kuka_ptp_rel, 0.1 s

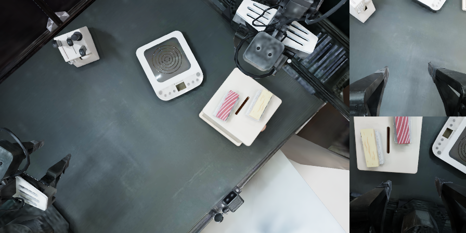R joints 21 -35 35 -2 72 8, -81 -244 217, -7 28 -96, 97 23 0, 62. L joints 14 -43 51 4 40 -6, 77 205 201, 19 -64 -75, -96 -30 1, 61. Camera -103 15 717, 10 -9 -99, -70 -71 0

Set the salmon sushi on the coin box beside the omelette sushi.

END
